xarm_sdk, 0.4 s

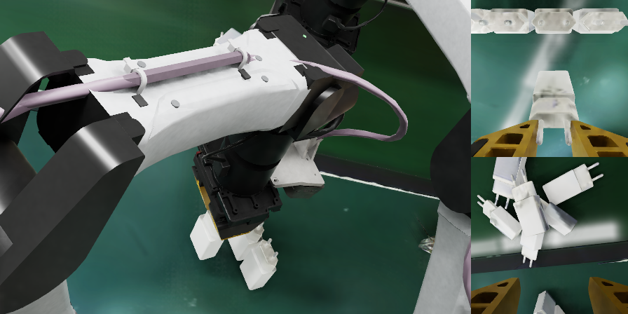R 414 -33 167, 22 8 -97, -14 -98 -11, 48. L 170 38 131, 1 -1 -100, -89 -45 0, 21. Camera -173 159 704, 58 -18 -79, 6 -96 27
right.set_servo_cartesian([413.6, -33.0, 167.1, -173.5, -11.8, -9.5])
right.set_gripper_position(434)
left.set_servo_cartesian([170.4, 38.3, 131.2, -179.8, -0.5, -63.1])
left.set_gripper_position(192)

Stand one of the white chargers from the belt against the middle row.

right.set_servo_cartesian([431.5, -41.0, 159.3, -186.0, -15.4, 3.4])
right.set_gripper_position(444)
left.set_servo_cartesian([168.1, 41.3, 124.4, -179.8, 0.8, -63.1])
left.set_gripper_position(0)
